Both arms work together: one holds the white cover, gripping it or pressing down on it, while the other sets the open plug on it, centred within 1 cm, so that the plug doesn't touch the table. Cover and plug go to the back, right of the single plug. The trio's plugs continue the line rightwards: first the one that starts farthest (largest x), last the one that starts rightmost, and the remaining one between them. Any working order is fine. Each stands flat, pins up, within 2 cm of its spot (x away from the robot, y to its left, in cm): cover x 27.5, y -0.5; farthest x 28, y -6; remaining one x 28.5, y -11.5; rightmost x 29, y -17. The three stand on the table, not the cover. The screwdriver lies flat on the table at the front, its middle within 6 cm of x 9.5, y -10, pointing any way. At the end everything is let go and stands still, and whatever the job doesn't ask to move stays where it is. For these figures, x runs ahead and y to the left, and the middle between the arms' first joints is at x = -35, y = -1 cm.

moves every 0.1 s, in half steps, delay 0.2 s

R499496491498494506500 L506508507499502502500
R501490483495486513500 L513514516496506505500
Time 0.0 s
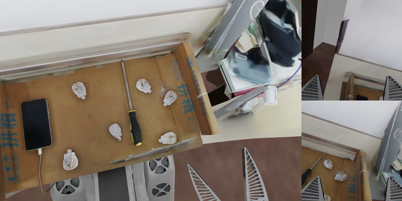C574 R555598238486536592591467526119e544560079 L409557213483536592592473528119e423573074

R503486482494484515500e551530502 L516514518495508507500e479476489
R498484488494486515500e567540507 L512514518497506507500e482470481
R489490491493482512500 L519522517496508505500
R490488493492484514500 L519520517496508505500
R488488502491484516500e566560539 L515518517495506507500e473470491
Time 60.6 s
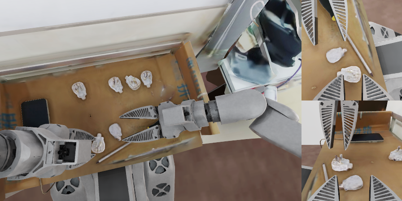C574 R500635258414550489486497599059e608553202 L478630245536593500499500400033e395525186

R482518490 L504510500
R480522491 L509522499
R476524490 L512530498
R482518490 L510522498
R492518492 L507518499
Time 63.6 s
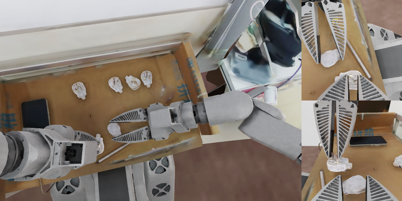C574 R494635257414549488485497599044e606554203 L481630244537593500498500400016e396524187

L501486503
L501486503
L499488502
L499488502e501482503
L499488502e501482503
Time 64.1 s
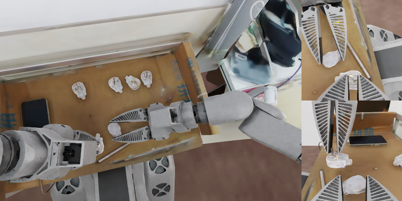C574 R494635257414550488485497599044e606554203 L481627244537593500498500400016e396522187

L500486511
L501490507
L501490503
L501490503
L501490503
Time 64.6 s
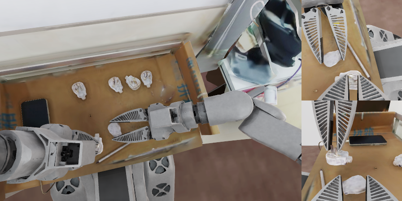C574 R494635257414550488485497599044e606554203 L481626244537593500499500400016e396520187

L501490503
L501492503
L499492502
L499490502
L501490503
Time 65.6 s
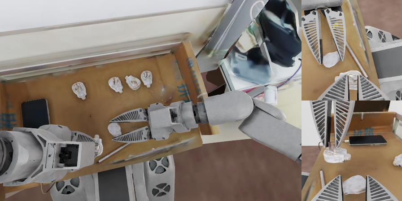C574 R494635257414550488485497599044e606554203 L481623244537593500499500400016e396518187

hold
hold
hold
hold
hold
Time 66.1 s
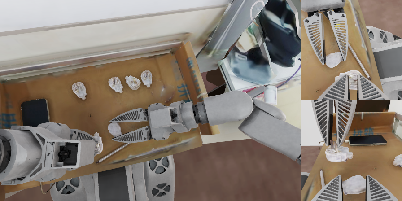C574 R494635257414550488485497599044e606554203 L481623245537593500499501400016e396517188

hold
R498500504500504500500 L500500511500496500500
R496500509500510500500 L499500523500492500500
R495500511498512499500 L497500532500490500500
R495500511498512499500 L498502530499490502500
R495500513500512500500 L497502527497488501500
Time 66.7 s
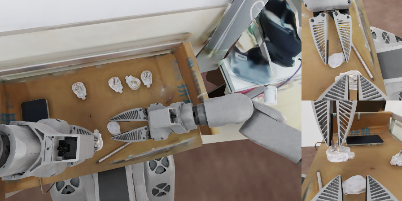C574 R493635258413550493491498600044e607553202 L481623249537593502503501400016e397517188

R495500511500512500500 L499500528498488499500
R498500506500506500500 L498502519500494500500
R498500506500506500500 L499502517500494500500
R495500511500510500500 L499502523500490500500
R495500511500512500500 L497502527500488500500
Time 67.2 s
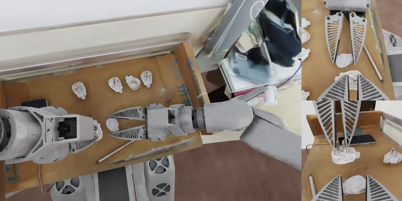C574 R492635261413550501500498600044e609552201 L480622255537593504510501401016e400518191

R495500511500512500500 L497502527497490501500
R495500511500512500500 L499502528497490501500
R495500511500512500500 L501500529500490500500
R498500506500506500500 L501500518500492500500
R496500505500506500500 L498502514498492499500
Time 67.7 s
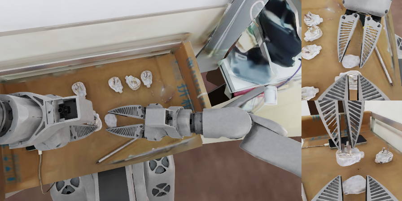C574 R491635264414550511511497599044e611551199 L479622263536593508520501402016e403518193

R495502511500510500500 L499502523500490500500
R494502508500512500500 L496502529500490500500
R494502508498512499500 L500502526498490499500
R495504507498512499500 L500502526498490499500
R496502509500512500500 L500504526499490502500
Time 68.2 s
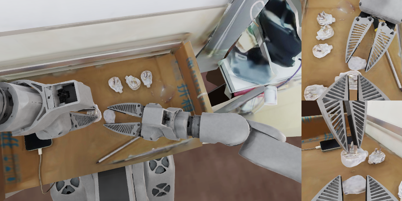C574 R489635267415550518520497598044e612551198 L479622268536593511527501404016e405519195

R497502503500506500500 L500502515499492502500
R497504503498506499500 L502500516498492499500
R495504507498510499500 L499502523498490499500
R494502508500512500500e502512490 L497502527500490500500
R494504508500512500500e502512490 L500502526500490500500
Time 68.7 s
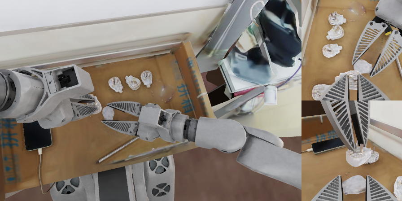C574 R488635270418550527529497596044e613551197 L478622275534593514536501407016e409519198

R496508505498510499500 L500502526498490499500
R495504507500510500500 L500504526498490499500
R494500504500506500500 L502502516498492499500
R494500504499508502500 L500504515499492502500
R493498512499512502500 L500506522499490502500
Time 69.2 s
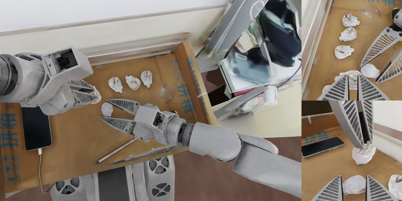C574 R487636272420550534538497592044e613553196 L478622282533593516543501410016e413519200

R489498511500512500500 L500508526498490499500
R489498511500512500500 L500508526498490499500
R487498510499512502500 L502506527500490500500
R490498509500510500500 L504506521500492500500
R487498514500516500500 L503506508
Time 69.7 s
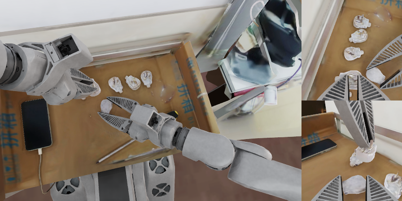C574 R486635275425550542548498588044e612554196 L477622288531593519550501413016e417520202

R484498522500522500500
R482500516499520502500
R481498518501522503500 Le502490501
R480498522501524503500 Le504488502
R478496517499522502500 L498494506
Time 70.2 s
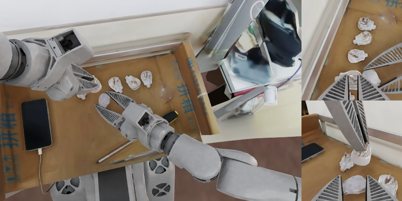C574 R485636281434550556564497577044e609557198 L478624288531593518552500414016e419520203

R480496517499522502500
R479500519499524502500e463538506
R478502517499522502500e461540505
R484522506498516499500
R488522508500512500500
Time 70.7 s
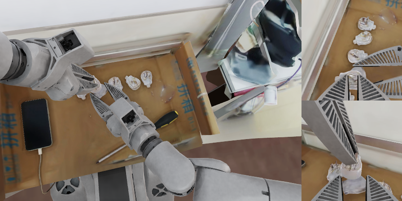C574 R481635287448550569579497561044e602563201 L478623289531593519551500414016e419519203

R489516511499512502500
R489514511499512502500
R489510511501510503500
R491510505501506503500
R494510504
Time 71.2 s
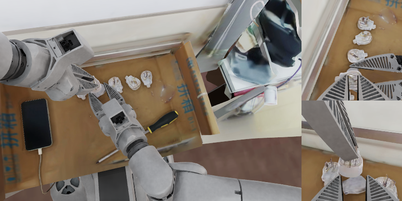C574 R479640290456550574585497553044e595568201 L478623289531593519552500414016e419519203

R496508505
R495502502 L500506500e504492502
R494498499 L501510503e506492502
R496496500 L499504506
R495496502 L504504502500498500500
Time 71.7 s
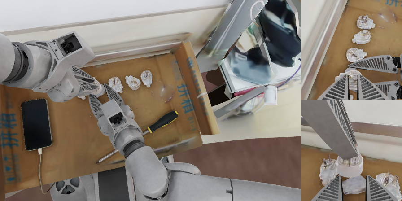C574 R479643290457551575585497552044e593570201 L477625289531593519552500414016e419518204

R495496502 L504508500
R497498501e499510491 L503510497
Re499510491 L503510497
R502510494 L503510499
L504508500
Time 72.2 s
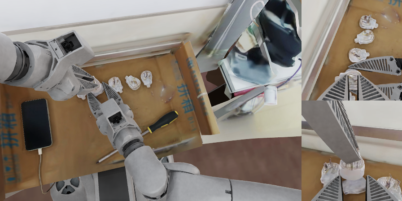C574 R478642290456550575585498552044e593571200 L477626290531593519553500415016e420518204

L503508499
L503510499
L503510499
L503510499
L500508500500498500500
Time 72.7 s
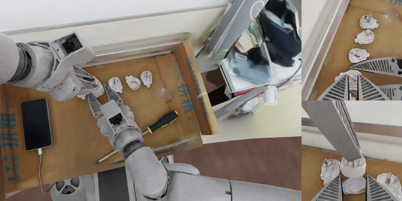C574 R478643290456550575585497552044e593572200 L478627290531593519553500415016e421519204

R499500502 L500508500
L502508496
L502508496
L502508496
L503506499
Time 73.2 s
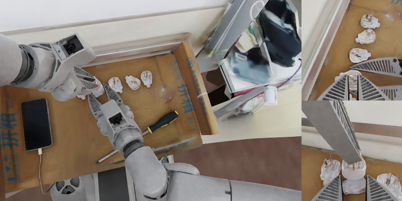C574 R478643290456550575585497552044e593572200 L477628290531593520554500416016e421520204

L503504499
L503504497
L504504495
L504502495
L503500499
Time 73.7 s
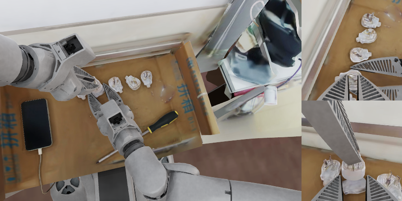C574 R478643290456550575585497552044e593572200 L478629290531593520554500416016e421520204

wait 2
L501508498
L501514498
L501514498
L502512501
L502512501
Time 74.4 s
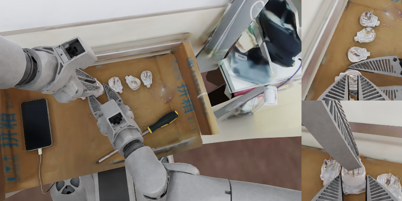C574 R478643290456550575585497552044e593572200 L478631290531593519554500416016e421521204

L502510501
L500506500
L503504499
L503502497
L502504494
